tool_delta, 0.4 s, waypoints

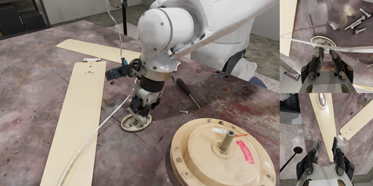R -71 183 758, 23 91 -35, -61 -15 -78, 41. L 2 360 324, -21 98 -2, 70 17 69, 16. Camera 384, 0 65 76, 100 0 0

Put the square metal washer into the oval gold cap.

R500500500500500500501 L500500500500500500511
